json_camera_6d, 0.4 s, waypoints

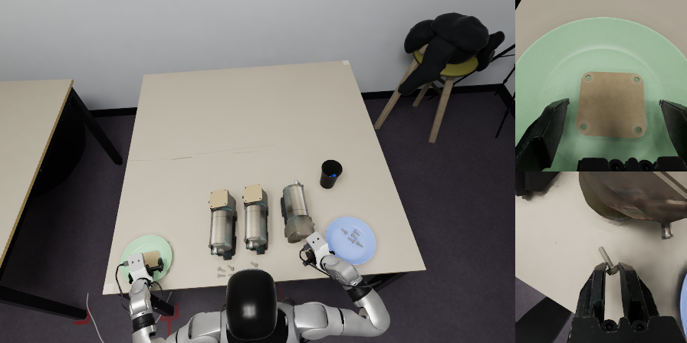R 181 286 1101, -31 -3 95, 83 -49 26, 10. L -397 331 1138, -17 -31 93, 97 -22 10, 81. Camera 1174, -2 -52 -85
{"right": {"position": [0.181, 0.286, 1.101], "rotation": [-0.462, -0.870, -0.176, 0.830, -0.493, 0.261], "gripper": 0.010}, "left": {"position": [-0.397, 0.331, 1.138], "rotation": [-0.177, -0.922, -0.344, 0.969, -0.224, 0.102], "gripper": 0.081}}

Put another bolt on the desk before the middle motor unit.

{"right": {"position": [0.076, 0.327, 1.114], "rotation": [-0.570, -0.800, -0.189, 0.719, -0.597, 0.357], "gripper": 0.000}, "left": {"position": [-0.397, 0.331, 1.138], "rotation": [-0.177, -0.922, -0.344, 0.969, -0.224, 0.103], "gripper": 0.082}}
